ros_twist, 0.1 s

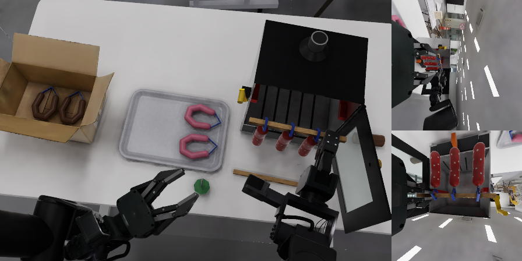R 453 -197 194, 97 -22 -1, 1 0 100, 10. L 309 68 214, 63 -75 18, -77 -64 0, 44. Camera 153 21 894, 37 6 -93, 17 -99 0

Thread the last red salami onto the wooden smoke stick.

right_twist: {linear: {x: 0.031, y: -0.004, z: -0.003}, angular: {x: 0.00, y: 0.00, z: 0.00}}
right_gripper: {position: 0.000}
left_twist: {linear: {x: 0.000, y: 0.000, z: 0.000}, angular: {x: 0.00, y: 0.00, z: 0.00}}
left_gripper: {position: 0.045}
